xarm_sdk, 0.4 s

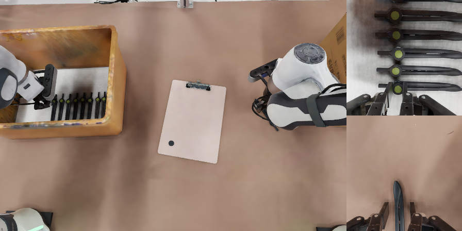R 466 -308 14, -1 0 -100, 48 -88 0, 38. L 471 521 28, 0 0 -100, -100 -8 0, 20. Camera 134 -24 853, 33 7 -94, 4 -100 -6
right.set_servo_cartesian([466.5, -307.7, 13.9, -180.0, 0.4, 28.6])
right.set_gripper_position(364)
left.set_servo_cartesian([471.0, 520.6, 28.1, 180.0, -0.2, -85.2])
left.set_gripper_position(195)

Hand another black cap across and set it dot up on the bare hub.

right.set_servo_cartesian([464.9, -308.3, 13.4, -180.0, 0.4, 28.6])
right.set_gripper_position(332)
left.set_servo_cartesian([470.6, 520.4, 29.0, 179.9, -0.2, -85.3])
left.set_gripper_position(35)
